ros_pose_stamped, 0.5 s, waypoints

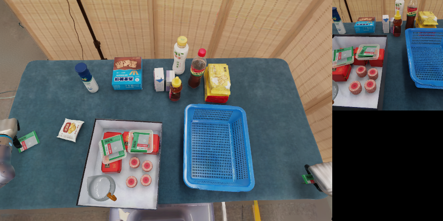R 202 -598 68, -1 0 -100, 99 15 -1, 3, tips -12 94 102, -34 108 130, -34 80 85, -48 80 71, -62 79 58. L 495 529 65, -6 13 -99, 96 27 -2, 70, tips -6 80 131, 8 138 143, 19 78 94, 34 77 79, 51 79 68. Camera 199 -22 831, 41 -7 -91, -12 -99 2
right_pose: {position: {x: 0.2017, y: -0.5977, z: 0.0678}, orientation: {x: -0.651, y: -0.759, z: 0.003, w: 0.006}}
right_gripper: {position: 0.0029}
right_thumb: {thumb_x: -0.0123, thumb_y: 0.0936, thumb_z: 0.1017}
right_index: {index_x: -0.0336, index_y: 0.1076, index_z: 0.1295}
right_middle: {middle_x: -0.0345, middle_y: 0.0802, middle_z: 0.0853}
right_ring: {ring_x: -0.0483, ring_y: 0.0801, ring_z: 0.0710}
right_little: {little_x: -0.0615, little_y: 0.0792, little_z: 0.0576}
left_pose: {position: {x: 0.4950, y: 0.5294, z: 0.0647}, orientation: {x: -0.603, y: -0.795, z: -0.037, w: 0.063}}
left_gripper: {position: 0.0695}
left_thumb: {thumb_x: -0.0056, thumb_y: 0.0797, thumb_z: 0.1315}
left_index: {index_x: 0.0079, index_y: 0.1382, index_z: 0.1426}
left_middle: {middle_x: 0.0192, middle_y: 0.0781, middle_z: 0.0945}
left_ring: {ring_x: 0.0342, ring_y: 0.0772, ring_z: 0.0789}
left_little: {little_x: 0.0509, little_y: 0.0789, little_z: 0.0684}

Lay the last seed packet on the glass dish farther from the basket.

right_pose: {position: {x: 0.2017, y: -0.5977, z: 0.0679}, orientation: {x: -0.651, y: -0.759, z: 0.004, w: 0.006}}
right_gripper: {position: 0.0000}
right_thumb: {thumb_x: -0.0125, thumb_y: 0.0935, thumb_z: 0.1021}
left_pose: {position: {x: 0.4942, y: 0.5348, z: 0.0439}, orientation: {x: -0.597, y: -0.798, z: -0.044, w: 0.074}}
left_gripper: {position: 0.0750}
left_thumb: {thumb_x: -0.0057, thumb_y: 0.0804, thumb_z: 0.1309}
left_middle: {middle_x: 0.0192, middle_y: 0.0781, middle_z: 0.0944}
